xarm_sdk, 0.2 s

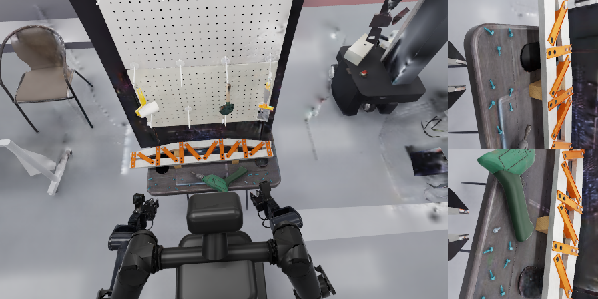R 355 -199 99, 69 28 -67, 30 -95 -9, 22. L 347 317 91, 76 -22 -61, -20 -98 10, 23. Camera -129 -26 1452, 49 -2 -87, -5 -100 -1
right.set_servo_cartesian([354.6, -199.5, 99.2, -172.4, -47.4, 12.0])
right.set_gripper_position(178)
left.set_servo_cartesian([347.1, 317.4, 90.6, 170.5, -51.4, -3.8])
left.set_gripper_position(180)

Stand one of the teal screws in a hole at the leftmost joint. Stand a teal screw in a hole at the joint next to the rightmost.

right.set_servo_cartesian([401.2, -236.2, 91.0, -177.0, -37.2, 20.5])
right.set_gripper_position(162)
left.set_servo_cartesian([393.9, 336.0, 87.8, 175.8, -40.2, -13.6])
left.set_gripper_position(162)
